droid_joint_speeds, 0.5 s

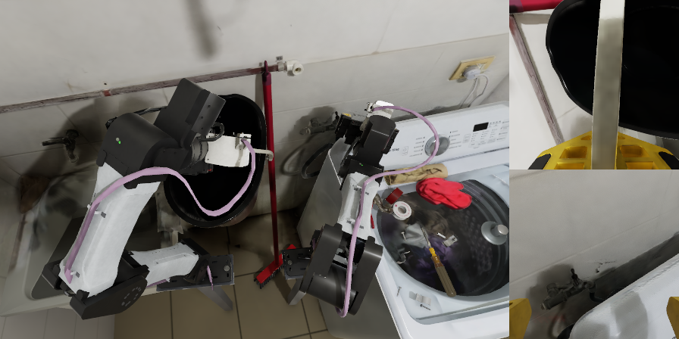R joints -29 57 32 5 -7 2, 311 -328 211, 87 -35 -35, -40 -91 -7, 93. L joints -42 64 102 -94 -19 65, 176 90 367, 61 -11 -78, -77 16 -62, 5. Camera -181 6 864, 50 -2 -87, -9 -100 -2

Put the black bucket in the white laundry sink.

[0.00, 0.00, 0.00, 0.00, 0.00, 0.00, 0.00, 0.13, -0.04, -0.03, -0.03, -0.06, -0.08, 1.00]
